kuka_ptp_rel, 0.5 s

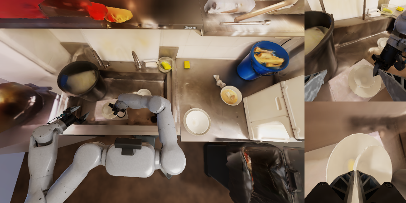R joints -3 -100 -35 -70 21 -12 26, 305 261 110, -15 57 -81, 25 81 52, 2. L joints -2 54 6 -127 -62 23 -46, 254 393 332, 74 -33 -58, -41 -91 0, 83. Camera 89 -96 1140, 30 2 -95, 6 -100 0

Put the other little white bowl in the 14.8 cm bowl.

R: PTP_REL {A1 3.23, A2 1.25, A3 1.99, A4 -3.00, A5 1.76, A6 0.96, A7 1.80}
R: GRIP(0.0)
